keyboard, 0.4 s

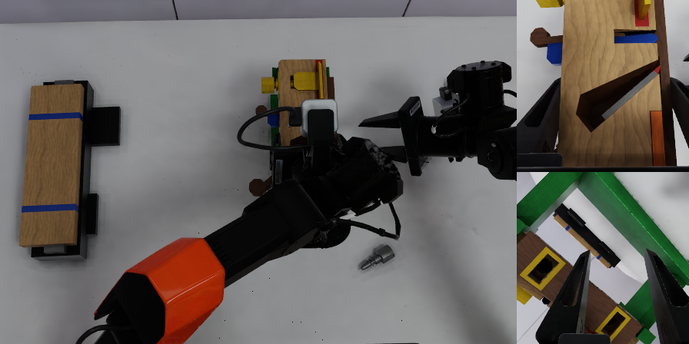R 169 839 322, -80 56 21, 29 66 -69, 43. L 71 769 292, -1 65 76, 100 1 1, 80. Camera 913, 0 95 30, 100 0 0

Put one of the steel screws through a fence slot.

R> d14 f12 s50 k13 l9 x1 L> x41
